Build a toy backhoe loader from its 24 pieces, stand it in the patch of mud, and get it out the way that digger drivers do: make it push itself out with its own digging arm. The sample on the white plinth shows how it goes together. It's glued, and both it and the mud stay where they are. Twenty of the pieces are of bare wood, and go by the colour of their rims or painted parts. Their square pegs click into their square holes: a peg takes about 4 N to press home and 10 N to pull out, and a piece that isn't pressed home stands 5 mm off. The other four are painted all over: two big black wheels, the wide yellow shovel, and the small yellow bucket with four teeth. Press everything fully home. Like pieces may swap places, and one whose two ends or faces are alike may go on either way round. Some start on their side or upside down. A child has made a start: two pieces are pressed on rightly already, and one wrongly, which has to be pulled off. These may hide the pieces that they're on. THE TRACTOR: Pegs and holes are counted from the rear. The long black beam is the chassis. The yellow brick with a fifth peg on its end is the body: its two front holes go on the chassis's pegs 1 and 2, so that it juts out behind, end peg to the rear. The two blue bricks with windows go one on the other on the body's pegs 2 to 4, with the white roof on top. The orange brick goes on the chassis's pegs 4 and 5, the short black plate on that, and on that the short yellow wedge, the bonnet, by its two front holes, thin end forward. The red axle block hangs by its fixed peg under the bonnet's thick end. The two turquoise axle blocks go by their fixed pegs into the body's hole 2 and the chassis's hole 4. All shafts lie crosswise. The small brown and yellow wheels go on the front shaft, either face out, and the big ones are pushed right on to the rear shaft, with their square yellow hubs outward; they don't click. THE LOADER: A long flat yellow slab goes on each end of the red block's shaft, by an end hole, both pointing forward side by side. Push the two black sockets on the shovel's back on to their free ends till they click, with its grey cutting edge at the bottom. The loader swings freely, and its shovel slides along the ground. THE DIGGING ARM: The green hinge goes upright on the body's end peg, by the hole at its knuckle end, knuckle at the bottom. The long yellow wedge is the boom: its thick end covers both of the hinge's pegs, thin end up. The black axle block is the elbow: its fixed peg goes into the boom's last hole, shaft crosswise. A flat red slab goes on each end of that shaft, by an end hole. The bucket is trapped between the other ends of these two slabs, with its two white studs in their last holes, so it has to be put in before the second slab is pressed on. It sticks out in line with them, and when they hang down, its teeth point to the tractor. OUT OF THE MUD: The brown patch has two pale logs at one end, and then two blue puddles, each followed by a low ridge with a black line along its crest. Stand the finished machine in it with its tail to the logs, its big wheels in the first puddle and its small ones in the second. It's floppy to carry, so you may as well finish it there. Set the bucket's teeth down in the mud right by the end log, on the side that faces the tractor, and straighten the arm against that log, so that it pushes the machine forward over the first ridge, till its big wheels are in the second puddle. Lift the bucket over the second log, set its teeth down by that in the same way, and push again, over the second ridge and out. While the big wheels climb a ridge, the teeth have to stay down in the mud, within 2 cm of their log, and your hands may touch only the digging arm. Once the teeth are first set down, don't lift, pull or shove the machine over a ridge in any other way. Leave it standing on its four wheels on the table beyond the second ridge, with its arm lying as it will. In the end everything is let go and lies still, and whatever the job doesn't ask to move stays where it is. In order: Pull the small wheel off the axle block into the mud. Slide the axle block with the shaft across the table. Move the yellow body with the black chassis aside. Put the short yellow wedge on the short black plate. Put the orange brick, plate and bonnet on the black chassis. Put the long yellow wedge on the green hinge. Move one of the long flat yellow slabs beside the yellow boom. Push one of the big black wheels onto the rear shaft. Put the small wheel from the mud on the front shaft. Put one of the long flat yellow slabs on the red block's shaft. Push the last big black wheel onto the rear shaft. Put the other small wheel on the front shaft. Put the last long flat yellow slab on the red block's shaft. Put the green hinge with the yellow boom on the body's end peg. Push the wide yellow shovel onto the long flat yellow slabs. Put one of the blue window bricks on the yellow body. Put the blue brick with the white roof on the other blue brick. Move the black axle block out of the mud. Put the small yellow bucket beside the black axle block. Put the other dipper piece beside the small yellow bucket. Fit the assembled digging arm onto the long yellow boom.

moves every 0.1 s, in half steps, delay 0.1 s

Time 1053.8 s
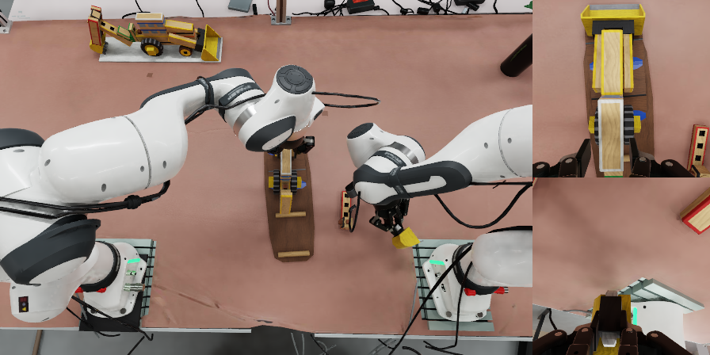C572 R592741284545570444578500563023e623600280 L510716334500600499600500498044e416607273

R500488534502436502490
R496490534500436502490
R492492536500436502490
R488492536500436502490
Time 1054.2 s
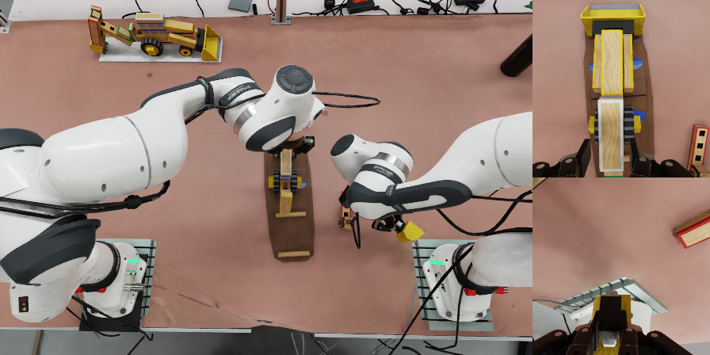C572 R593739287559570460557500582023e621599278 L510716334500600499600500498044e416607273

R484494536500436502490e484502496
R480494536500434502490
R480494538500434502490
R478494540500434502490
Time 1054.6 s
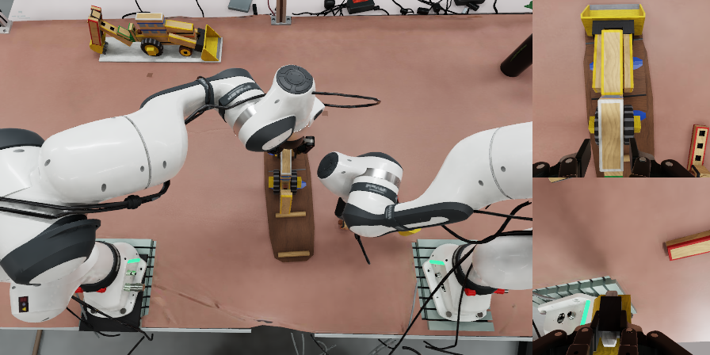C572 R592737290568570478531500595023e620599276 L510716334500600499600500498044e416607273

R476494542500436502490
R474494544500436502490
R470492542502436502490
R466492542502434502490
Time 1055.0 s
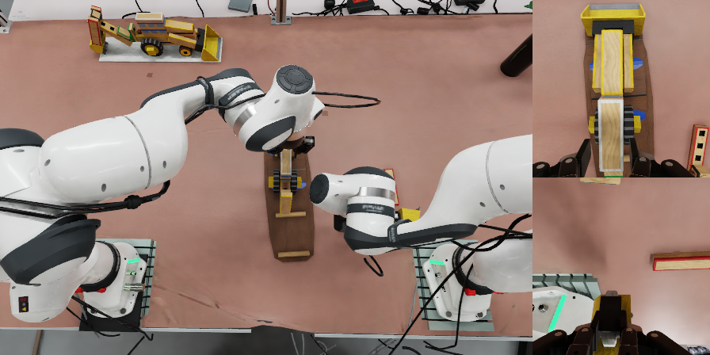C572 R590736293571570495506501600023e618599273 L510716334500600499600500498044e416607273

R464494542502434502490
R462496542502432504490
R462498542502432504490
R460502542502432504490
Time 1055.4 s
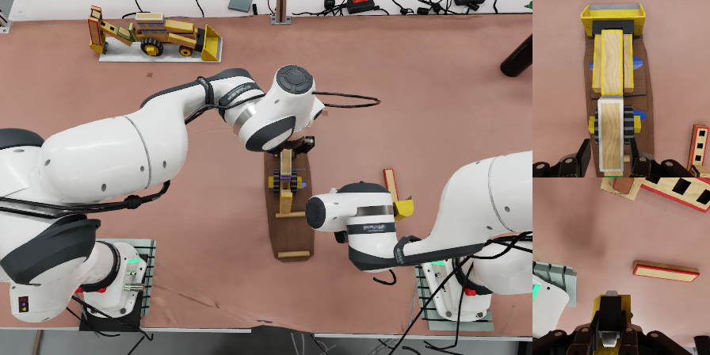C572 R586734297570569517475502597023e618599269 L510716334500600499600500498044e416607273

R458502542502432504490
R454502542502432504490
R450504541502430506490
R446504539502430506490
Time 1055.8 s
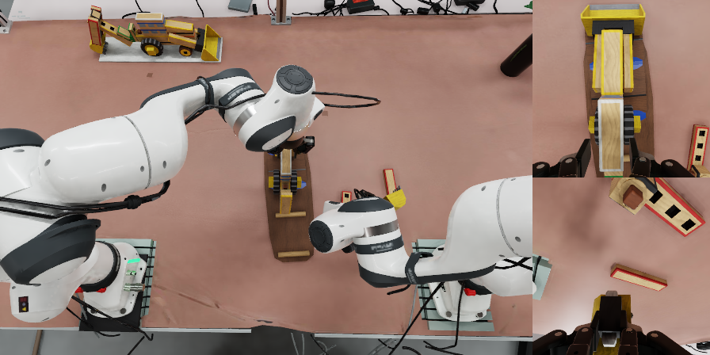C572 R581734301562570535449502586023e619598262 L510716334500600499600500498044e416607273

R444502539502430504490e523496440
R440500537502430504490e522498450
R436502535502432504490
R432506531500432504490
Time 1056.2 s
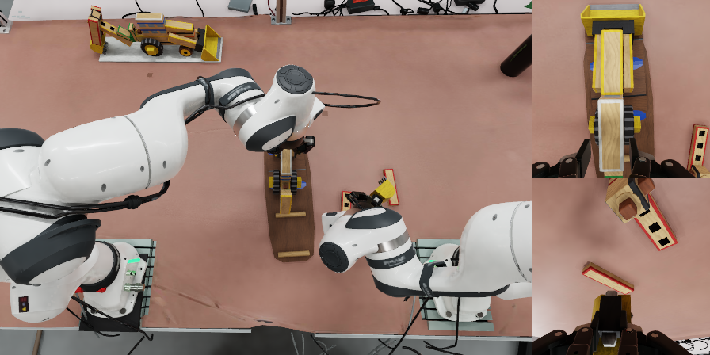C572 R576733306550570551428501570023e621597254 L510716334500600499600500498044e416607273

R428508529500432502490
R422512527498432502490
R414516525498432502490
R412526523496436502490
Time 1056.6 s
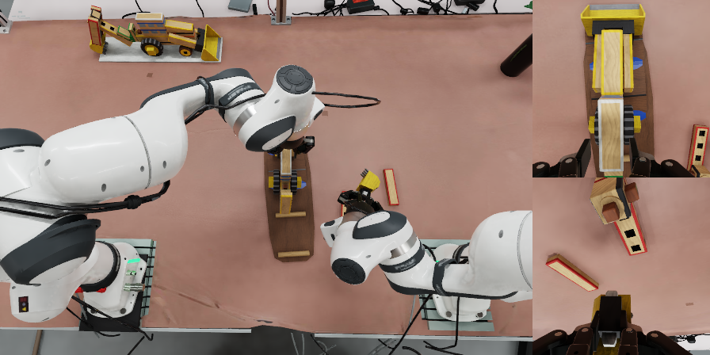C572 R568733311533569564411500546023e623597251 L510716334500600499600500498044e416607273

R416534521494442502490
R436538509492456500490
R454556500488470500490
R462566492486480500490
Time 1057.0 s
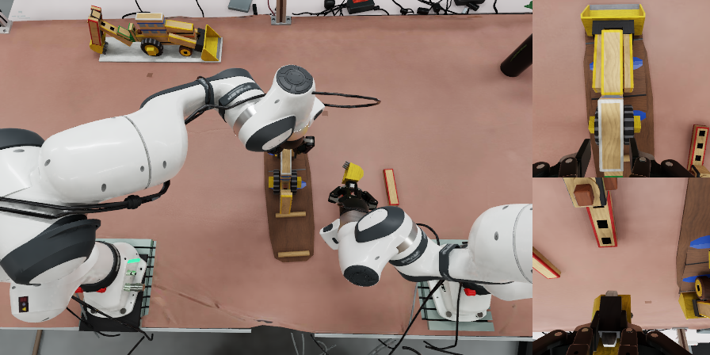C572 R558733318514566574402500519023e622597253 L510716334500600499600500498044e416607273

R464570488486484504490
R466568488486488504490
R466558486486492506490
R468552484486494506490
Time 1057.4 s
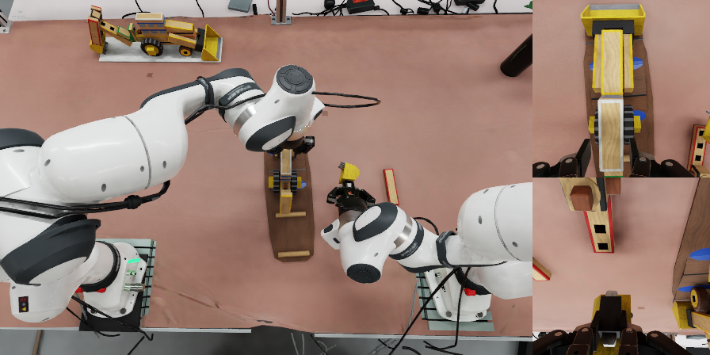C572 R557738319511566574401502513023e619598262 L510716334500600499600500498044e416607273

R468548486488494506490
R472546486490494506490
R474544486490494506490
R474546484490494506490
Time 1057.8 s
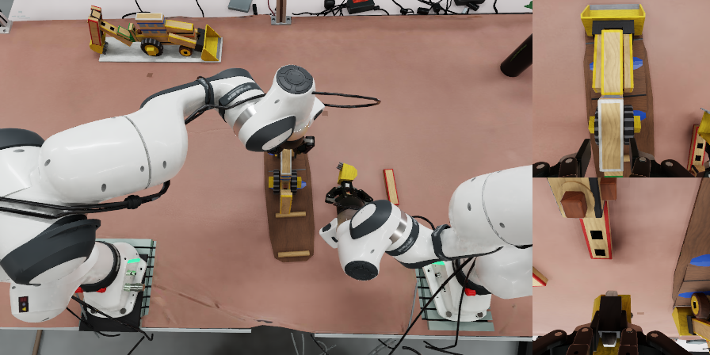C572 R557741320511567573401502513023e618599268 L510716334500600499600500498044e416607273

R472546484490494506490
R472542484490494506490
R472538482490494506490
R472534480490494506490
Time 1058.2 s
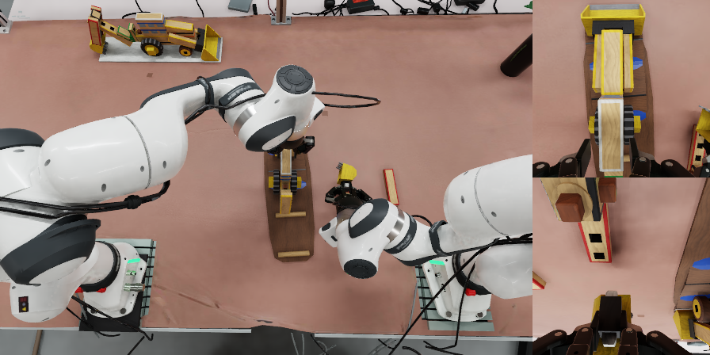C572 R557743321511568573401502513023e616599272 L510716334500600499600500498044e416607273

R472530480492494506490
R474528480492492506490
R478528480492494504490
R486524482492496502490
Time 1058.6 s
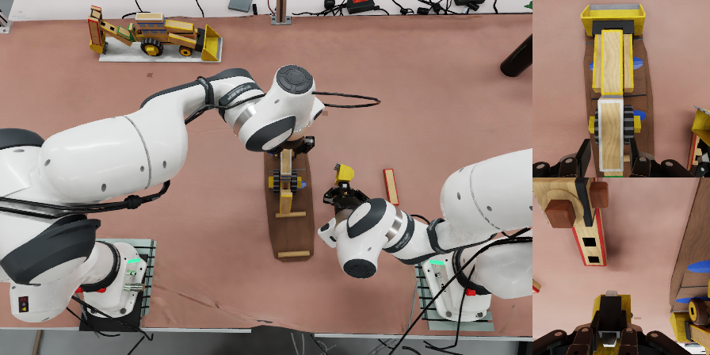C572 R555744320509568572401501512023e616600274 L510716334500600499600500498044e416607273

R490518486494498502490
R494508492
hold
R500496500
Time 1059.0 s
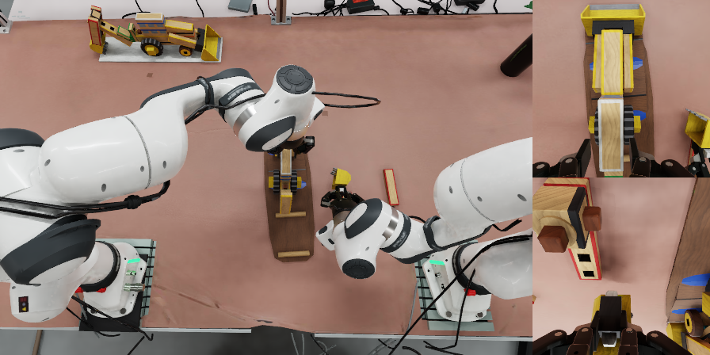C572 R553748318508571570401500511023e614602278 L510716334500600499600500498044e416607273

R502494502
R502494502
R502494502
R502494502
R502494504
R502494504
R502494504
R502494502
R502494502
R504496500
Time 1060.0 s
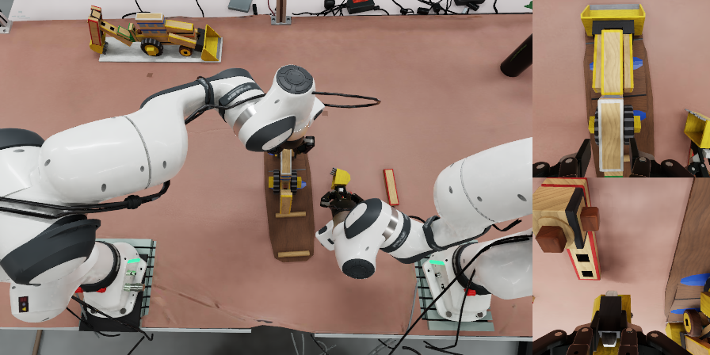C572 R553747318507571570401500511023e614601278 L510716334500600499600500498044e416607273

R504498500
R506500498
R504500498
R504500498
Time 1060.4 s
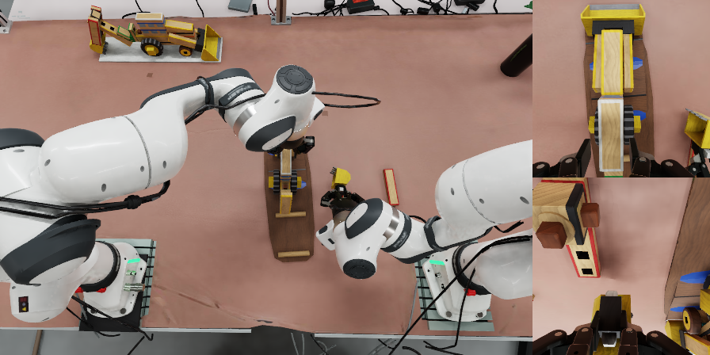C572 R553747318507571571401500511023e614601277 L510716334500600499600500498044e416607273

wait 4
R506506500
R514510502
R530520508500504500490
R538524512
